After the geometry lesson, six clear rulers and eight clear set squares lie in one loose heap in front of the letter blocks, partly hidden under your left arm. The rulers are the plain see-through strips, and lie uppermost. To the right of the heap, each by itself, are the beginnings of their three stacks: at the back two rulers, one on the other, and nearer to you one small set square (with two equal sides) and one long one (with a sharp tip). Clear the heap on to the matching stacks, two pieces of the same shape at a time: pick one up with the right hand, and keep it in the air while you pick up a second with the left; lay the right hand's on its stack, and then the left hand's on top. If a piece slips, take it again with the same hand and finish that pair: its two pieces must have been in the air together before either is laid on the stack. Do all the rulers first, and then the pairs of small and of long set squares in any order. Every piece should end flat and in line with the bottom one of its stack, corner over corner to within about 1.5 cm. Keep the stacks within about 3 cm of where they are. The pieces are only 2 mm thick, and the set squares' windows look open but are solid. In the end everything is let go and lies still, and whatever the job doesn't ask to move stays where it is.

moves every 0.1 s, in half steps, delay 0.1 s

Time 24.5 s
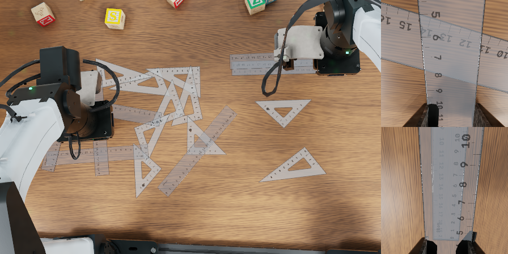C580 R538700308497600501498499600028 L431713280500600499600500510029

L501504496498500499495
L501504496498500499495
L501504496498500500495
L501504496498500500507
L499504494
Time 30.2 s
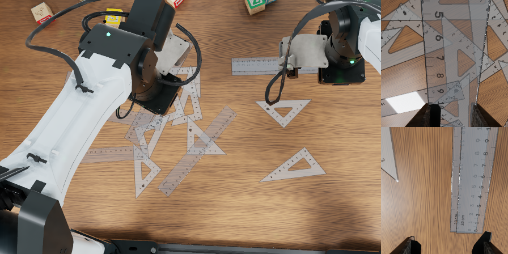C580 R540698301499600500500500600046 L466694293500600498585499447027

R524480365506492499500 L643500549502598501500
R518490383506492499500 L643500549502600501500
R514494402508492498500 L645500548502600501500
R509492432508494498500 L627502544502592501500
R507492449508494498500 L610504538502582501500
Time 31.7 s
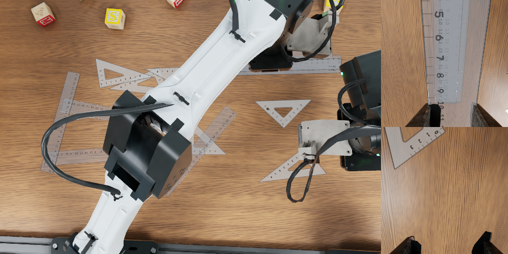C580 R546694271500600503496497600046 L512693309499600500502500400027

L501506498
hold
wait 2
L512514499
L524528498
L538550497
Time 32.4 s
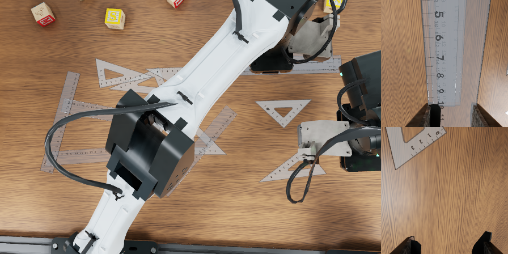C580 R546694270500600503496497600046 L512695308498600499500499400027

L548558503
L540550505503494497500
L529540508503494495500
L514526509503492495500
L505524505501494498500
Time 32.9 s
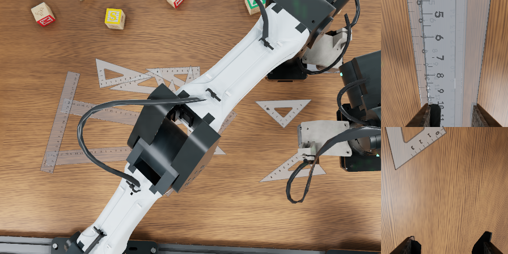C580 R546694270500600503495497600046 L519706308498600499499499400027

L498522499498494500500
L495518495497494503500
L495512495496494501500
L497510495
L497508495
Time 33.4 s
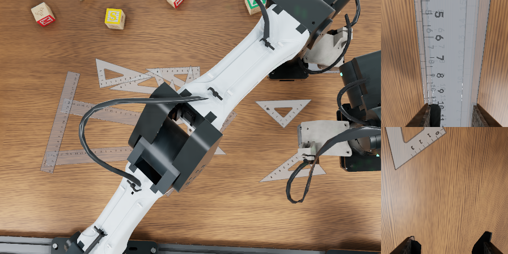C580 R546694271500600503495497600046 L520708309499600500500500400027

L497508495
L497506497498496500514
L500502498500498500513
L500494500500500500507
L500484500
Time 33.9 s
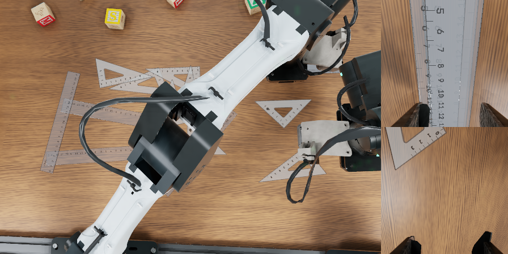C580 R546694271500600503495497600046 L519709308498600499501499400039

L497464497
L495444495
L476424495503494495508
L458406497506486492508
R472500496500492498500 L415396489508462492500
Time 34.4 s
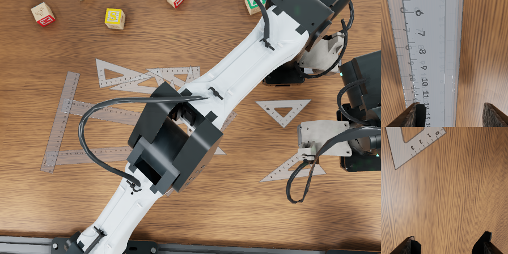C580 R546694271500600503495497600046 L516708305494600495502495400045

R447500492500482498500 L380394487512440491500
R405500488500470498500 L356408489512430491500
R380500489500466498500 L348424484510430491500
R357498493502462500500 L351440478509434494500
R345494495504462501500 L352448475507438494500
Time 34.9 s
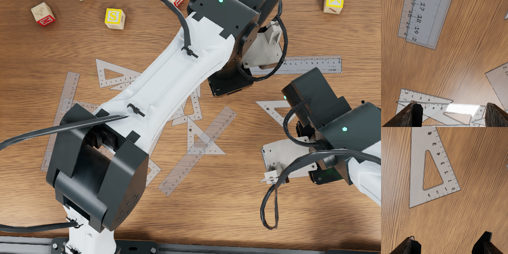C580 R530695266501600502471498596046 L490696299496600496538498407047

R339494495502462500500 L352452475507442494500
R338496493502460500500 L353454477509446494500
R340498491501460498500 L354458475509450494500
R341498488501456498500 L356462472509452494500
R362500489501460498500 L356466472509452494500
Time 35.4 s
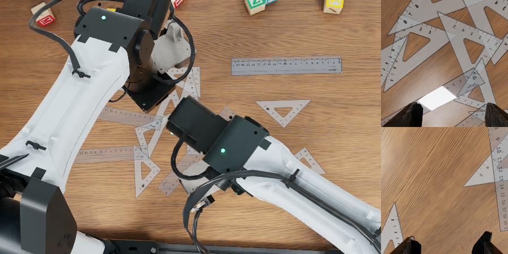C580 R495695263499600504440496580046 L457691293497600494571498430047

R381500493501464498500 L354470473509454496500
R415502497501472496500 L355472470509456496500
R432502500501478498500 L355474468510458498500
R464504502499486496500 L374476472510462498500
R481504505499494496500 L392478476508468498500
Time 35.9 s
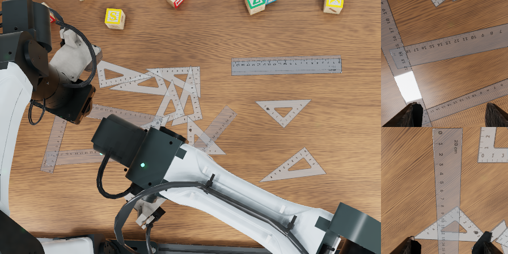C580 R474694260498600504425496565046 L425689286500600495593498462047

R494506508 L424480481508478498500
R496508507 L442480489508484498500
R495508505 L469480497508494500500
R495508505 L484480504508498500500
R497506505 L494480508508502500500
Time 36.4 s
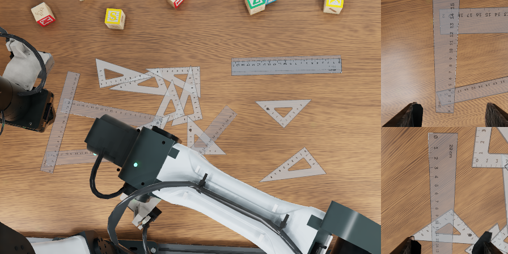C580 R473694261499600504423496564046 L412689282501600496598498478047

R499502504 L496480507508502500500
L496480507508502500500
L496480507508502500500
L494480508508502500500
L496480509509502502500
